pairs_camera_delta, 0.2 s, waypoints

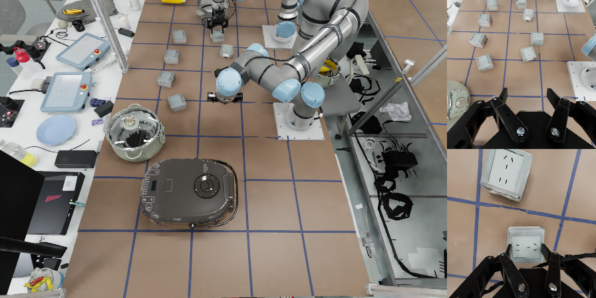R -43 -798 1568, -5 48 88, -99 12 -12, 72. L 2 -212 1007, -5 -2 100, 100 1 5, 88. Camera 1033, 5 -48 -87

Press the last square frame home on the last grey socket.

R: position x=+3 y=-1 z=-29 rotation rx=-0.1 ry=+0.6 rz=+0.9 grip=+1 | L: rotation rx=+0.0 ry=+0.0 rz=-0.1
